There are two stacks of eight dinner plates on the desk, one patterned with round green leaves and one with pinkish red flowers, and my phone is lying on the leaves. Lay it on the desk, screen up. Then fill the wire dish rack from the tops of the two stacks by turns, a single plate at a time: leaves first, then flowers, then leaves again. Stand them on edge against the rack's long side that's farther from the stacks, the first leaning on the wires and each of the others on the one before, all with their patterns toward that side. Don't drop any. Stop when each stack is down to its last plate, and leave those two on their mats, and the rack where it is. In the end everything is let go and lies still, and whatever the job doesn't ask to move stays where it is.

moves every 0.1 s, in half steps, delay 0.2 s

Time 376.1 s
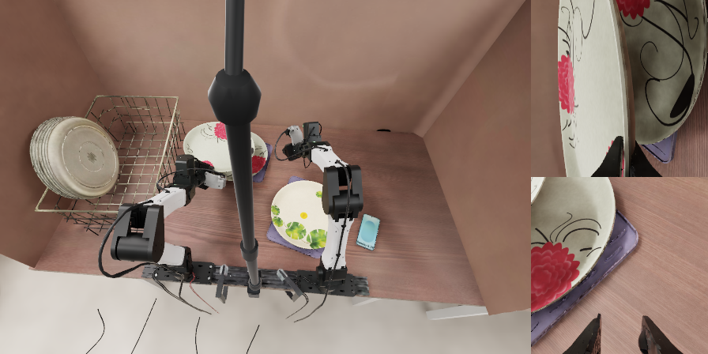C557 R530710427454570555585515551021 L454707400531555578483583447003

R535500469499502492500 L510458497500492498498
R565500440499504484500 L518418496504486498498
R594496411498508476500 L518386500505480493498
R613486399501510472500 L518366500505472491498
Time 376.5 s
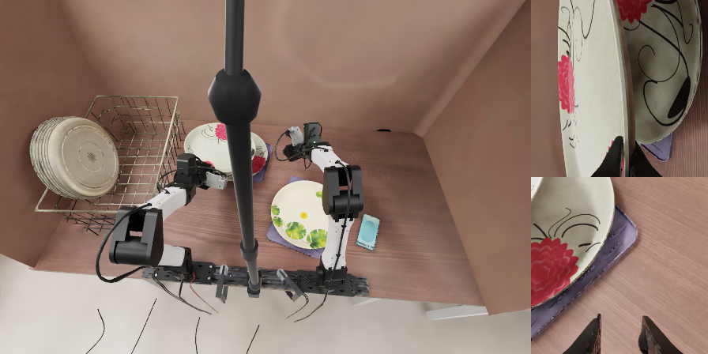C557 R532712425456572554585514550021 L456704399530557576482582445003

R619482397503508468500 L516358503505468491498
R619490393501506466500 L508358501503460490498
R619500391499506466500 L498362500503454490498
R617504389497506466500 L480378500503444488498
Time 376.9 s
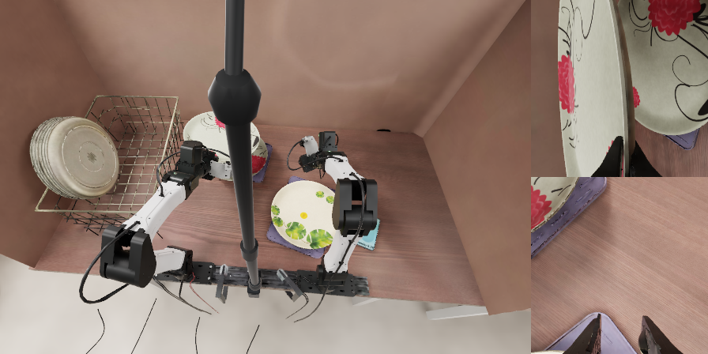C557 R550710410469577555589504545021 L462683397525557578487582445003

R615508389497504466500 L464392501505438488498
R605522396497502470500 L450420500503432486498
R596536401498500474500 L442442503501430488498
R573558415496498480500 L436468506499430488498
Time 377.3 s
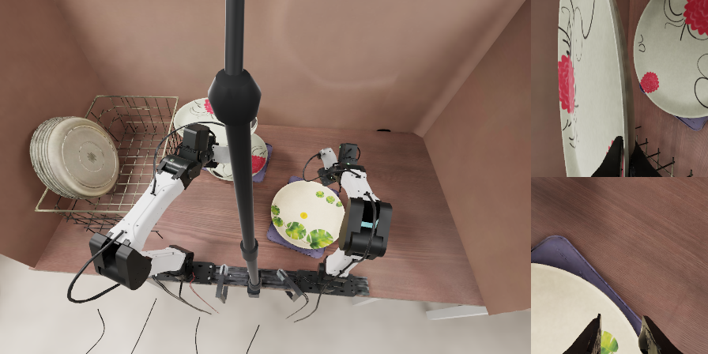C557 R569709393485582556592491539021 L463661394512556582502583444003

R556568431497496486500 L432482508499432490498
R537566444497494492500 L430492504499432490498
R526562450498492498500 L430492502499432490498
R513550461498492500500 L428496502499432490498
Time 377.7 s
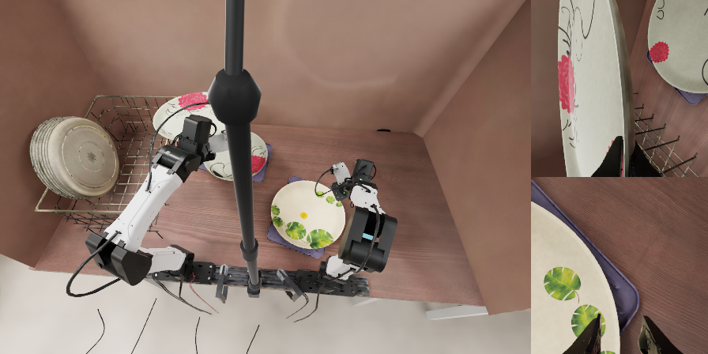C557 R583716382494583555591482537021 L456653393492556582522581446003

R503546466496492504500 L426498505501432492498
R494536472496492504500 L422502503501432492498
R488530475497494506500 L420504501501432494498
R484524479497494506500 L414504502501430494498
